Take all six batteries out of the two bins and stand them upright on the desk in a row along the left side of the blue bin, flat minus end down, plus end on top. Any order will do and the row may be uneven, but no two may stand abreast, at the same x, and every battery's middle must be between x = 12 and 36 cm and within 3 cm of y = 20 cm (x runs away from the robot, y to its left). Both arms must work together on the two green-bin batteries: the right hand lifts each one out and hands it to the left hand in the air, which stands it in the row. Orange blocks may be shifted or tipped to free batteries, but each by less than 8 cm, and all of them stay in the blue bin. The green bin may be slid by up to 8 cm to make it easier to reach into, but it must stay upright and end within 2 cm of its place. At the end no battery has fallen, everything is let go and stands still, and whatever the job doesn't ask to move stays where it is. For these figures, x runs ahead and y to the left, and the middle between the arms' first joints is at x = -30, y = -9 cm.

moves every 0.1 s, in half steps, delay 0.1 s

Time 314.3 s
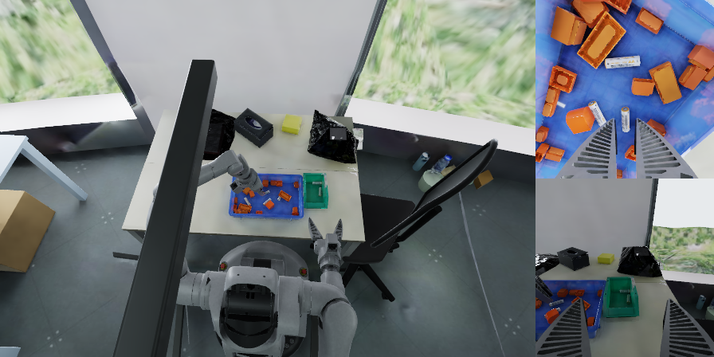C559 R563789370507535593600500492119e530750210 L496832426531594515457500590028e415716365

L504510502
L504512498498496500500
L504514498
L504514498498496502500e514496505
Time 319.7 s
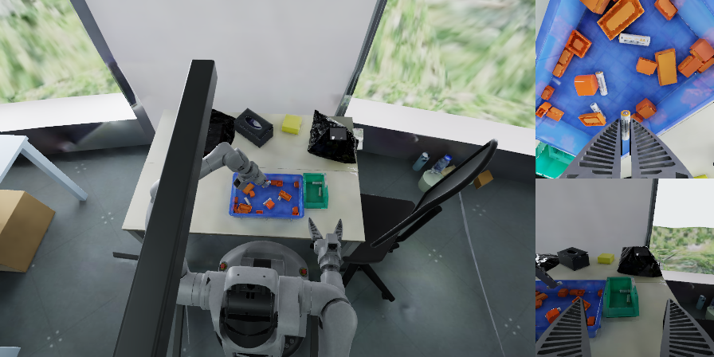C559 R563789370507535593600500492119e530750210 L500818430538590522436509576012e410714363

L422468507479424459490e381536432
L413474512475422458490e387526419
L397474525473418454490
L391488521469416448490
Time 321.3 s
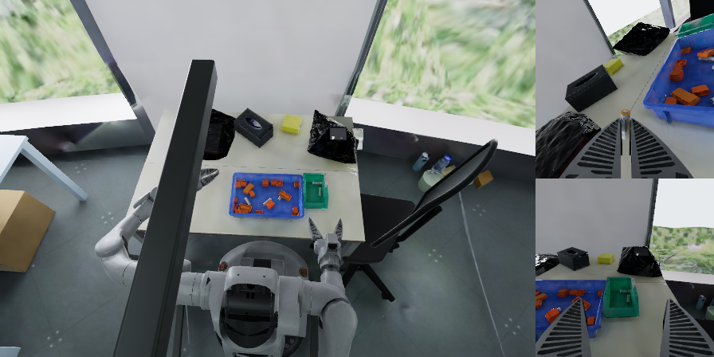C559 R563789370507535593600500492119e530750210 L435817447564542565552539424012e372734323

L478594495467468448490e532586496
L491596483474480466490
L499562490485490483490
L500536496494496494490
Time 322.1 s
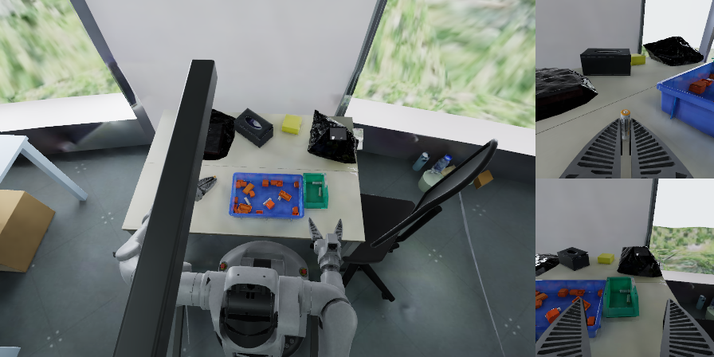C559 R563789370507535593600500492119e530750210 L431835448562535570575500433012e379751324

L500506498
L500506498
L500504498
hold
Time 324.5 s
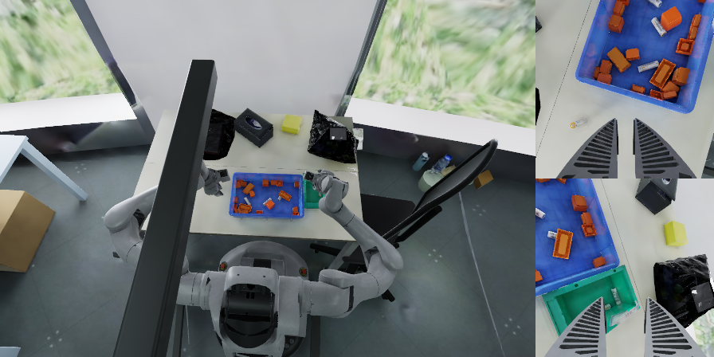C559 R563803430499584555534449579061e598760314 L446816416512597519520517404023e382716343

R542510503459482493500e527390568 L605472487496580532500
R547496511468486494500 L602494493498582530500
R539486517472486496500 L596512500502582528500e608446557
R523498513472486498500e490412561 L584538505504584528500e605458545
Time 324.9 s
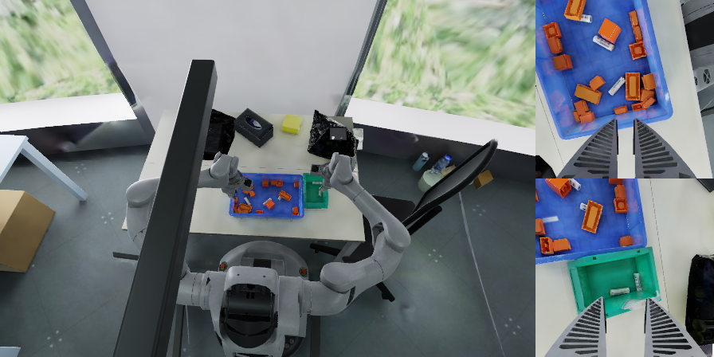C559 R571812426497597525520476595061e601742328 L464816411497599512463510408023e400706359

R515488521478488501500 L576542521506586526500
R508478528490492501500 L551554519505570520500
R501488516494494500500 L529558512503554514500
R496496506 L512546507501530508500e545490509
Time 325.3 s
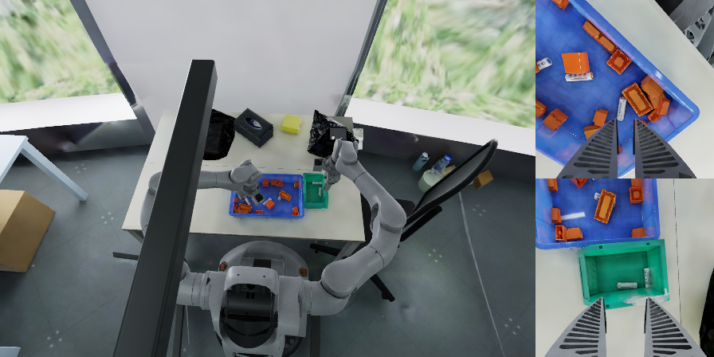C559 R574813427496599510513491599061e598731337 L475826414488597519420502440023e418702365

R498496502 L506532504500514504500e538482506
Re502478504 L509502515504506500500
Re502478504 L506498506
R501488510
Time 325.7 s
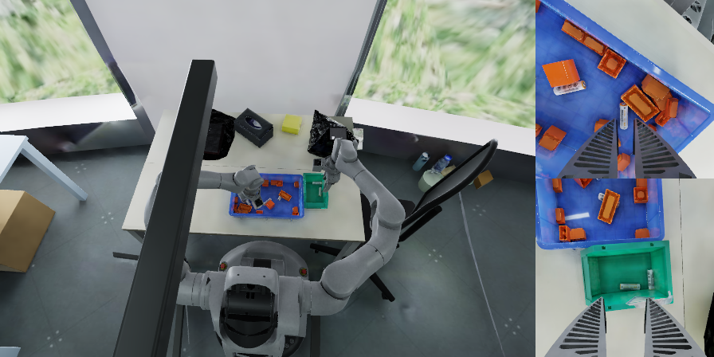C559 R573814427496600508512493599061e597728338 L476832415487597521414500449023e423701366

R500496504
R502502498
hold
hold
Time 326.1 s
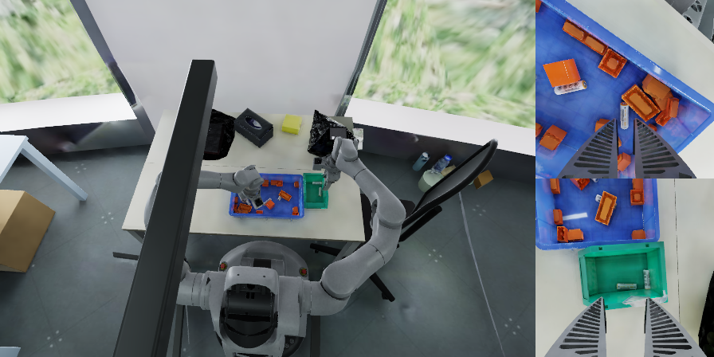C559 R573813428496600509512492599061e598727338 L476832415487597521414500449023e423701366

hold
hold
hold
L500512504
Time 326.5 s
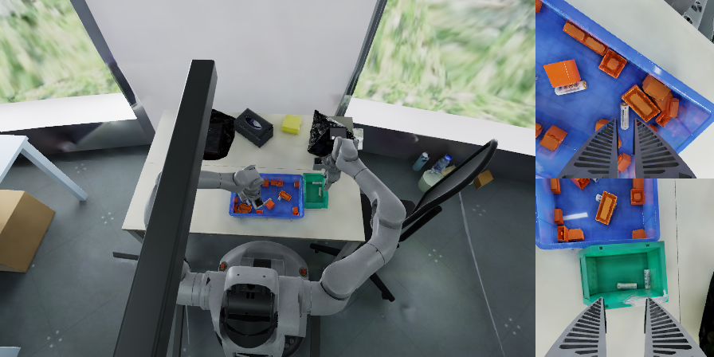C559 R573813428496600509512492599061e598727338 L476832415487597521414500449023e423701366

L501522508
L498524506
L498520504e522494503
L498518504e524490502
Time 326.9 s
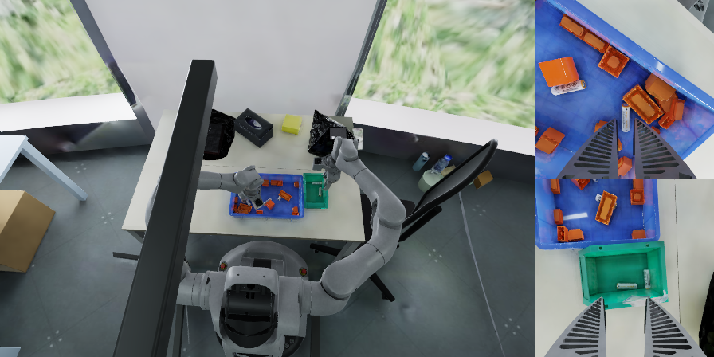C559 R573813428496600509512492599061e598727338 L476836416487597521414500448023e424703366

L505504512
L502506506
L500512502
L498514502
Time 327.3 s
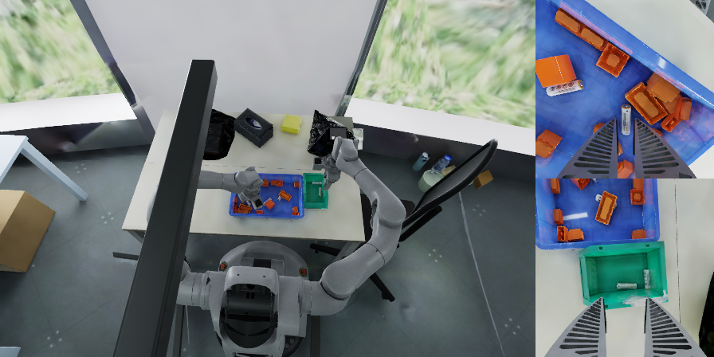C559 R573813428496600509512492599061e598727338 L476838417488597521414500449023e427702367

L500512502e516496501
L500508502e516494501
L504498504
hold
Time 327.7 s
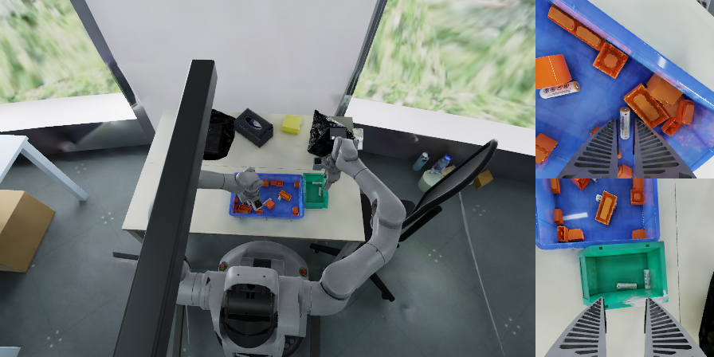C559 R573813428496600509512492599061e598727338 L475840417487597521414500449023e429702367

hold
hold
L500500502500500500477
L500500502500500500477
L500500500500500500489
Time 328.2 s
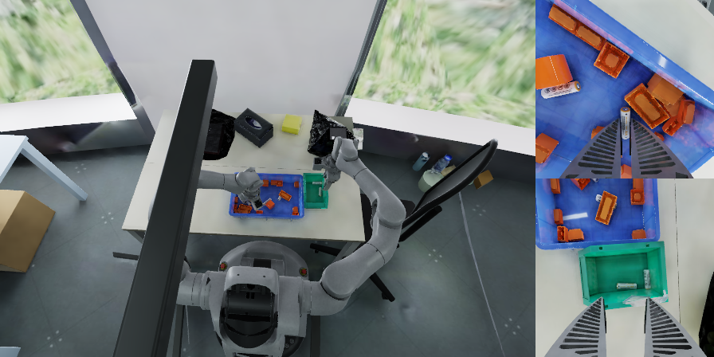C559 R573813428496600509512492599061e598727338 L476840417487597521414500449012e429701367

L500500500500500500489
L500500500500500500489
L500474500
L500448500
L500436502
L502438504
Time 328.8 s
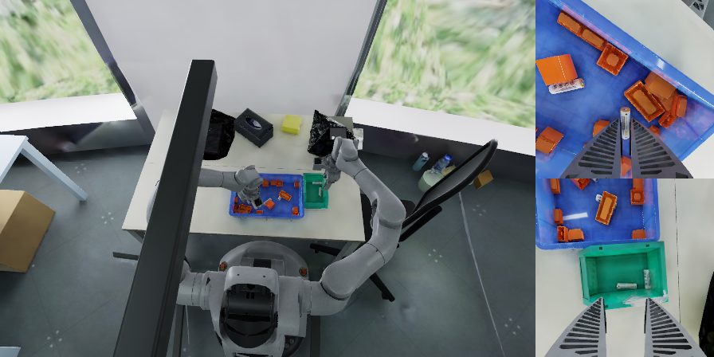C559 R573813428496600509512492599061e598727338 L475834417487597521414500449012e428698366

L502464502
L500486502e506484498
Le508490499
L502496502
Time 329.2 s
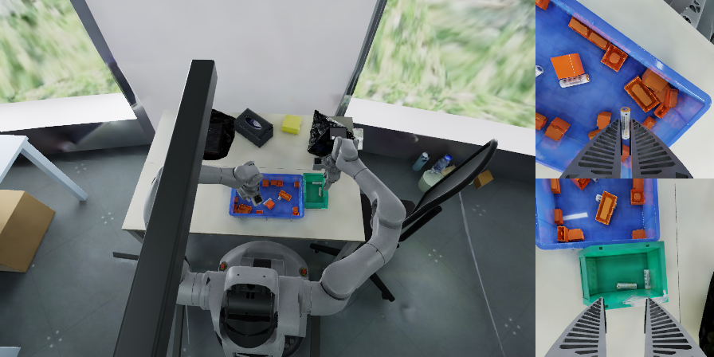C559 R573813428496600509512492599061e598727338 L475828417487597521414500448012e426693365

hold
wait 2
R500508500498502500500 L498470502501486482490
R498516502 L494440504502470466490
R496524500496500498500 L477418520501456454490
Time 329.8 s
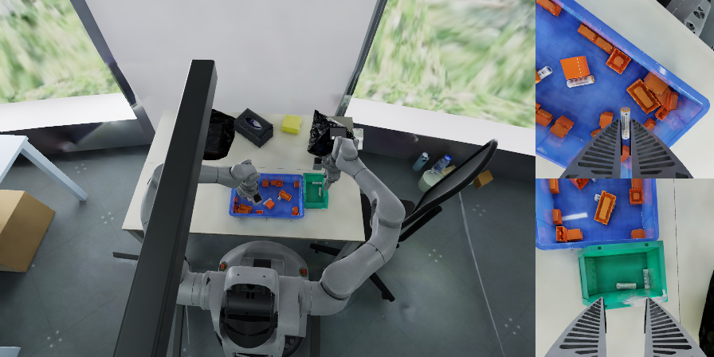C559 R573813428496600508513492599061e597727339 L476824416494598520418507444012e420691363

R498526500e489488513 L468414524497450448490
R498526500e491482513 L442422534488444445490
R497512514500500498500 L425432541482440441490
R497516510 L407462548480434437490
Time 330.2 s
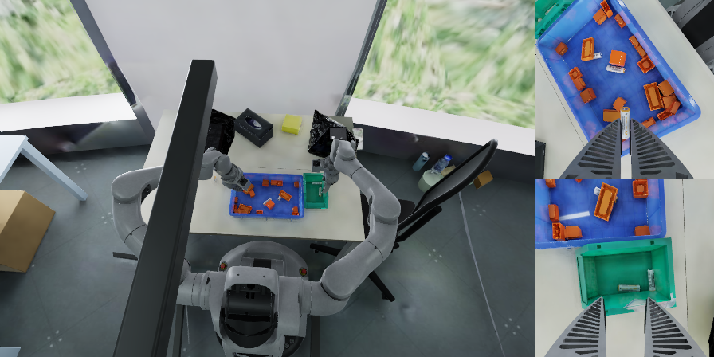C559 R573819428497600506513494599061e595726341 L470808420525595517450528418012e394690352

R494524504496502498500 L395492551478430437490
R496528500e483496515 L393524545480434441490
R494528498e485492513 L399542543484436443490e448574445
R497514512500500498500 L404564534488436441490e461584450
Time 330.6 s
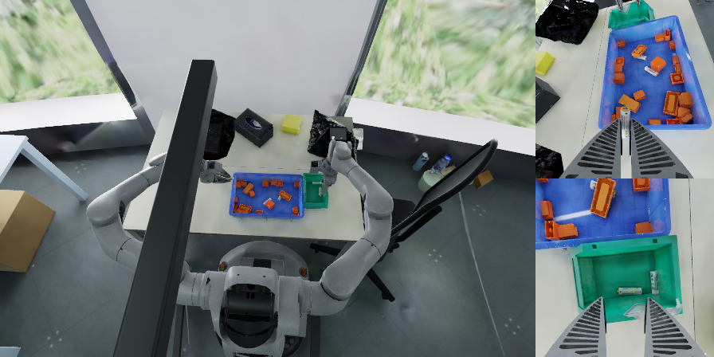C559 R572824429498600504514497599061e592727344 L453805431556579524505526404012e377701338

R497518508 L403592524492434438490
R496526502496500498500 L417602513500442442490
R498530500 L432596508507450447490
R496530498494500498500 L456596499509460455490
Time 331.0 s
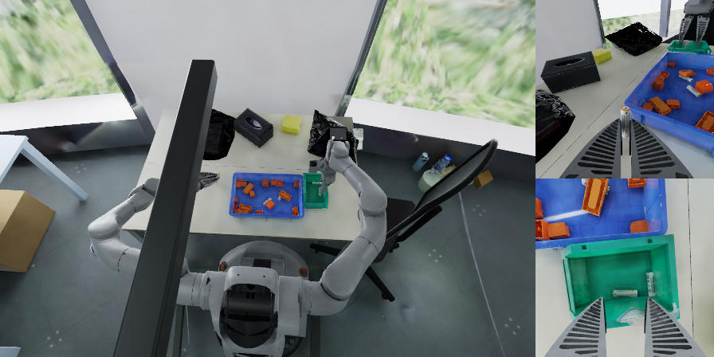C559 R572827431499600503514497599061e588727346 L436817439569549552555511417012e373719332

R496530498e475502516 L474596494513466461490
R496526496e481496513 L489586487510476473490
R497508510500500498500 L501574482505486484490
R496506506 L505546490503494492490
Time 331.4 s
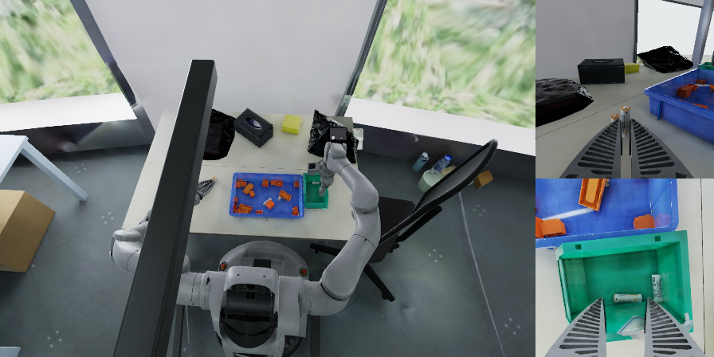C559 R572833431500600501514500599061e584728348 L430832441565527571574502432011e381742335

R496510498 L507534490
R498508494 L504516496
R500504494 L500508500
R500504494
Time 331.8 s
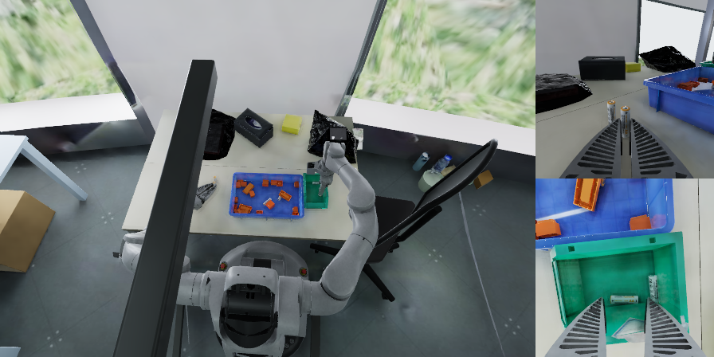C559 R572834432500600501515499599061e582729349 L431837439564525572575501433011e386750335

R500504494e498490502
R500504494e498490502
R499492508
R498498504
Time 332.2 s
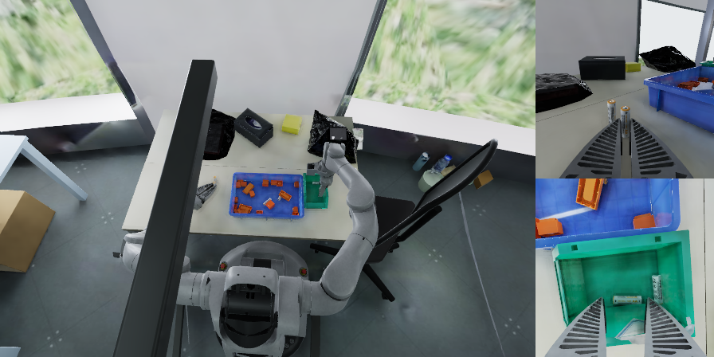C559 R571834431500600500514500599061e583728349 L431837439564525572575501433011e386750335

hold
hold
hold
hold
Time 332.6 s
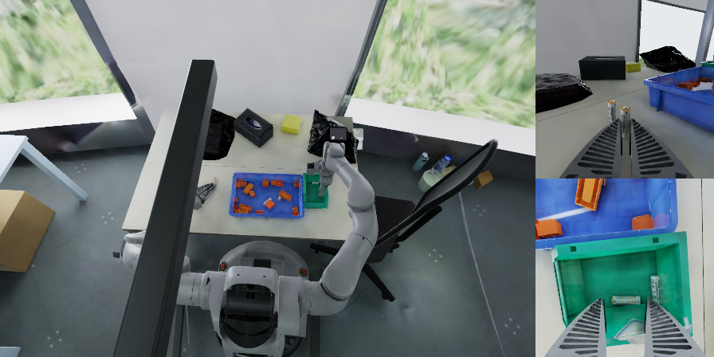C559 R571834431500600500515500599061e582728349 L431837439564525572575501433011e386750335

hold
hold
R500504500
R500508500502502500500
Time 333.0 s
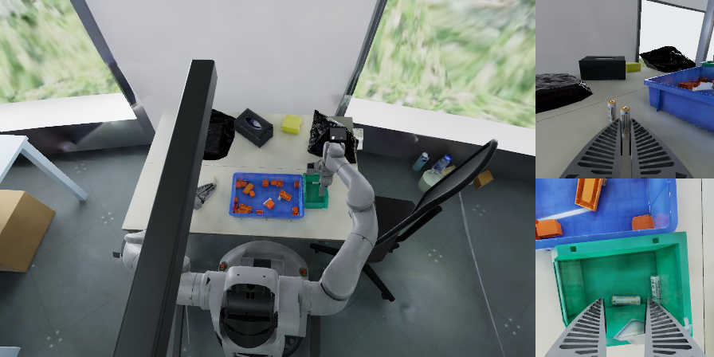C559 R571834431500600500515500599061e583728349 L431837439564525572575501433011e386750335

R500512498504502500500
R502514494
R502508494
R502506494
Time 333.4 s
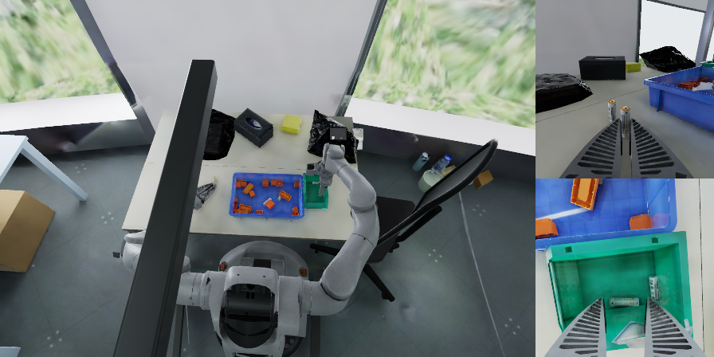C559 R571835432500600502515498599061e584728348 L431837439564525572575501433011e386750335

R502504496
R502504496
R500504496
R500504496
R500504496
Re504492500
hold
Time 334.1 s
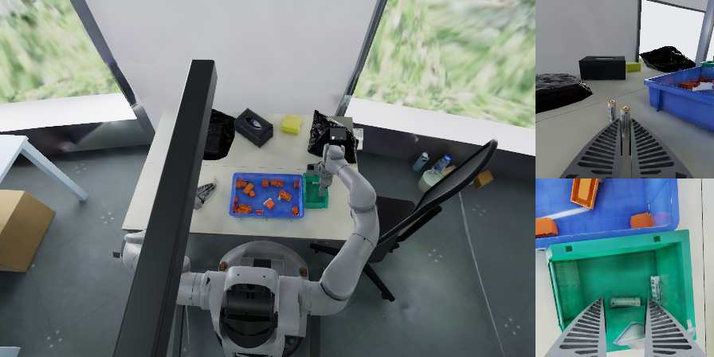C559 R572837431500600501516498599061e584728348 L431837439564525572575501433011e386750335

R497492508
R498496504
hold
hold
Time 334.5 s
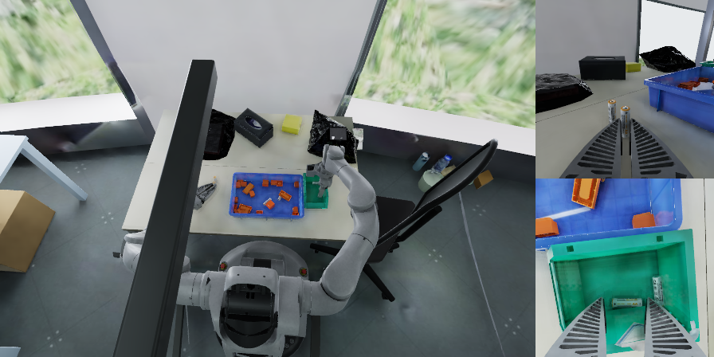C559 R571836431500600502515498599061e584728348 L431837439564525572575501433011e386750335

hold
R502506498
R502510500
R500512498502502500500
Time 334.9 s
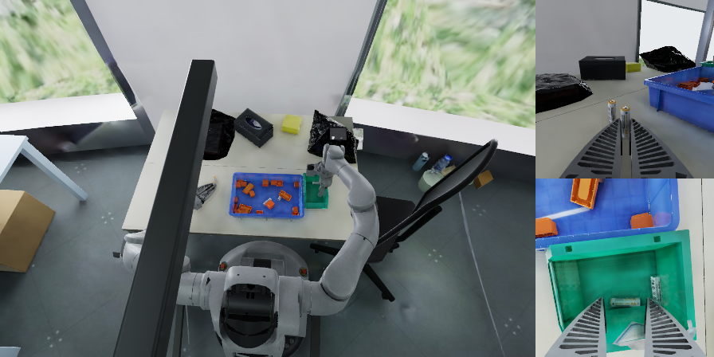C559 R571836431500600502515498599061e584727348 L431837439564525572575501433011e386750335

R500514496
R502514494
R502516496
R498514498
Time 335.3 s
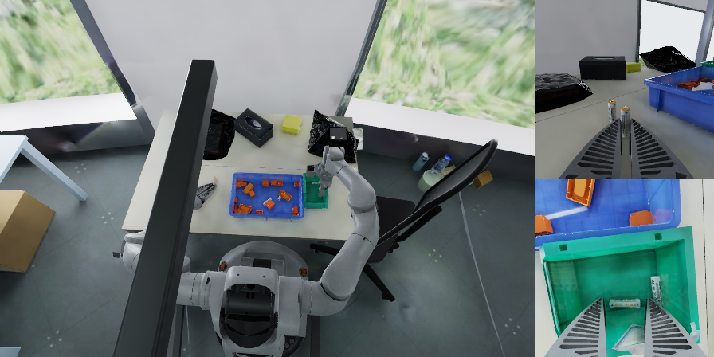C559 R572838432501600503516497599061e584728348 L431837439564525572575501433011e386750335

R498512498
R498512498
R498510498
R496510498e494496504
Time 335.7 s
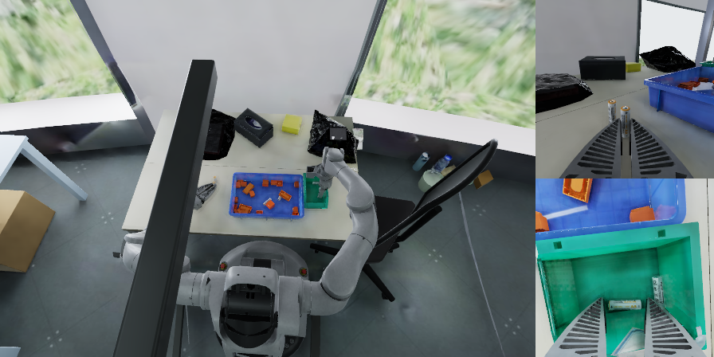C559 R572840431501600503516497599061e583729348 L431837439564525572575501433011e386750335

R496510498e494496504
R500500500
R500500500
hold
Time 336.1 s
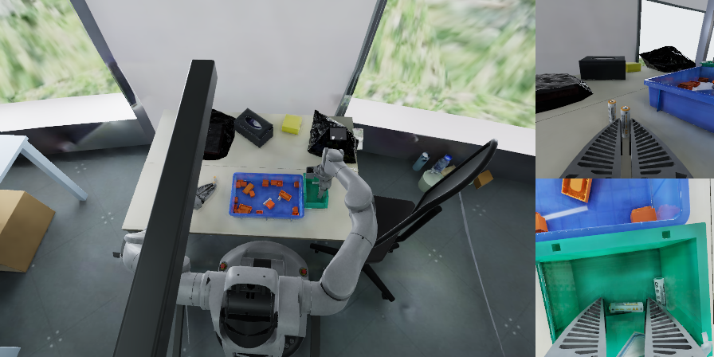C559 R571841431500600503516497599061e583729349 L431837439564525572575501433011e386750335

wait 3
R500500498500500500495 L500500500500500500519
R500500498500500500495 L500500500500500500519
R500500500500500500490 L500500500500500500516
R502500502500500500490 L500500500500500500506
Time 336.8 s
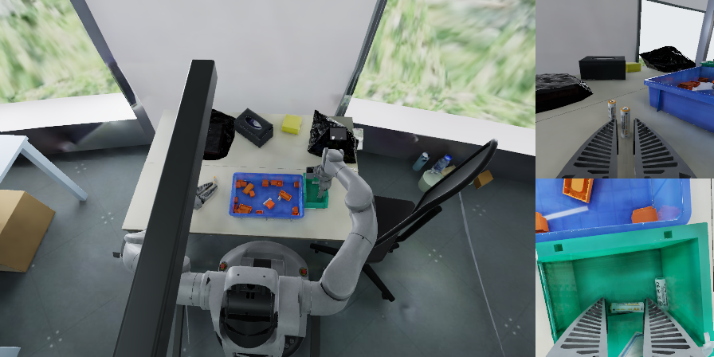C559 R571841431500600503516497599055e583729349 L431837439564525572575501433025e386750335

R502500500500500500490
R498502498500500500490
R498502498500500500495
R500500500500500500495
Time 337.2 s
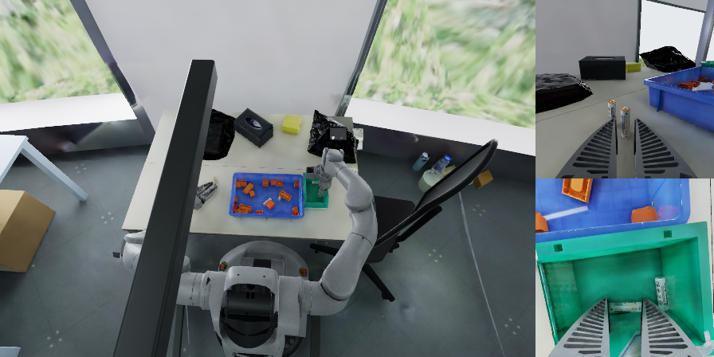C559 R571841431500600503516497599049e583729349 L431837439564525572575501433027e386750335

R500500500500500500495 L489486487
R500500500500500500505 L478474473
L474454478
L479438485
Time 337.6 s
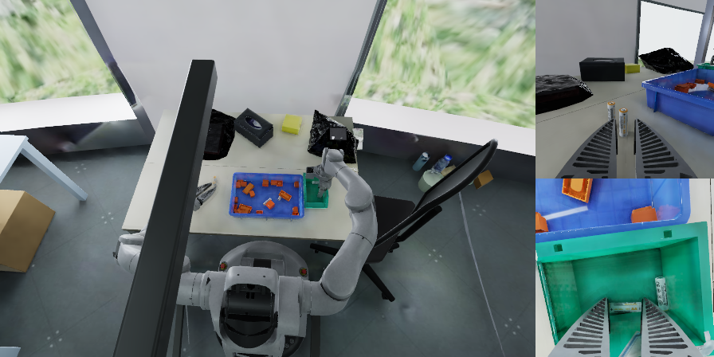C559 R571841431500600503516497599049e583729349 L429834436565524572574500433027e382746333

R500480500 L486444497
R500462500 L490458501
R502426500 L496480500
R502402498 L496494500
